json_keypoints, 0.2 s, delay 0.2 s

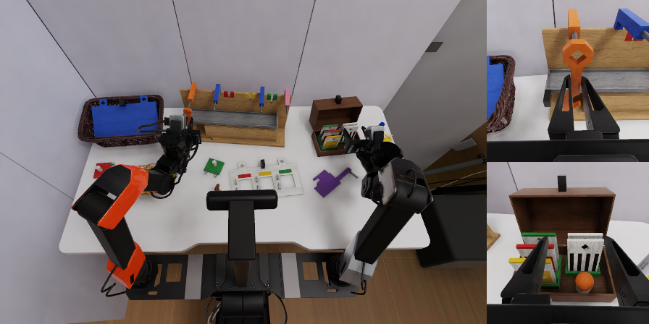R 435 -397 123, 98 12 -14, 12 -99 -2, 63. L 438 172 180, 99 -9 -13, -9 -100 0, 11. Camera -113 -1 855, 50 -1 -87, -1 -100 0
{"right": {"points": [316.6, -411.5, 139.3, 429.7, -356.1, 124.0, 439.4, -438.2, 122.3]}, "left": {"points": [319.5, 183.3, 195.4, 436.6, 157.0, 179.9, 439.4, 188.0, 179.8]}}

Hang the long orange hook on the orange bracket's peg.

{"right": {"points": [316.6, -411.6, 139.3, 429.8, -356.8, 123.9, 439.4, -437.8, 122.3]}, "left": {"points": [327.1, 184.1, 197.6, 444.6, 162.9, 182.4, 446.5, 182.8, 182.3]}}
